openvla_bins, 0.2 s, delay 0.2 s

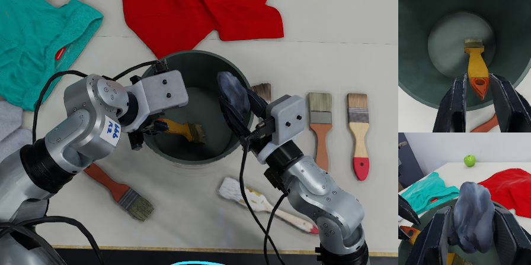R 52 -51 694, -58 -75 32, 80 -44 41, 34. L -58 -19 729, 44 13 89, 29 92 -27, 22. Camera 842, 2 -30 -95

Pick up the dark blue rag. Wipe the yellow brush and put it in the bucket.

128 128 128 128 128 128 0 128 128 128 128 128 129 134
